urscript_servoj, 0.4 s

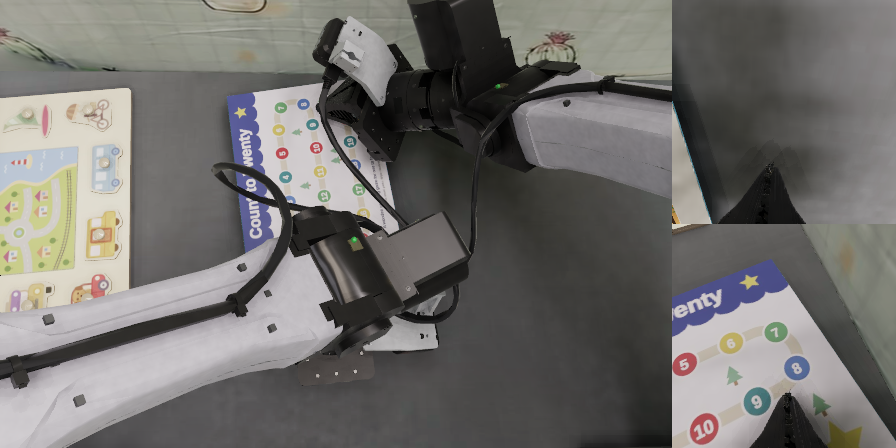R joints 31 119 69 5 -33 -24, 386 29 46, 24 76 -60, 94 -34 -6, 0. L joints -63 107 68 -54 1 21, 143 30 23, -3 3 -100, -99 -10 3, 0. Camera 80 24 620, 29 -1 -96, -1 -100 0
servoj([0.5439, 2.0768, 1.2047, 0.0934, -0.5687, -0.4115]) # right
rq_move(255) # right
servoj([-1.0960, 1.8629, 1.1916, -0.9375, 0.0093, 0.3653]) # left
rq_move(255) # left

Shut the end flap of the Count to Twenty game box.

servoj([0.5350, 2.1117, 1.1936, 0.0516, -0.5670, -0.4175]) # right
servoj([-1.0952, 1.8811, 1.1735, -0.8409, -0.0899, 0.3097]) # left
